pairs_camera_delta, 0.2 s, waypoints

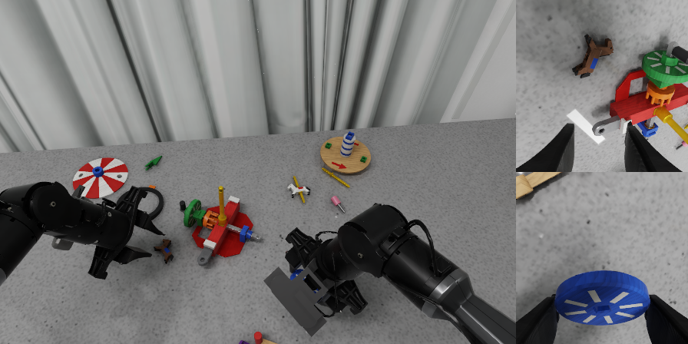R 85 179 597, -17 51 85, -66 -69 28, 59. L -188 118 629, 40 37 84, 38 -90 22, 32. Camera 654, 0 -66 -75

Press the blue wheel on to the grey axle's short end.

R: position x=-18 y=-12 z=-11 rotation rx=-9.3 ry=-2.9 rz=+20.5 grip=-41 | L: position x=+5 y=+5 z=+5 rotation rx=+10.2 ry=-0.6 rz=+19.0 grip=-1
